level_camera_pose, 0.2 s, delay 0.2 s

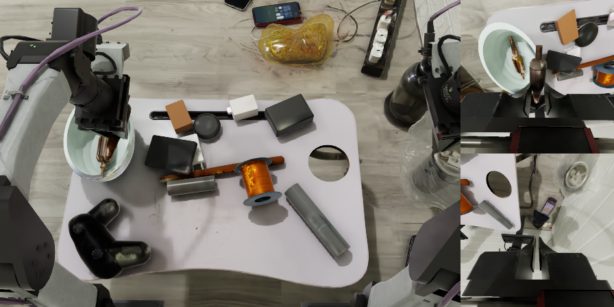R 300 640 274, 0 100 7, 99 0 10, 6. L -243 711 340, 10 97 21, 99 -7 -12, 27. Camera 833, -4 92 38, 100 5 0
R575660318500600507599500510006 L439678335510597521599493488027

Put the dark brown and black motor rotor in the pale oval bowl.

L430672338507594533600492503000
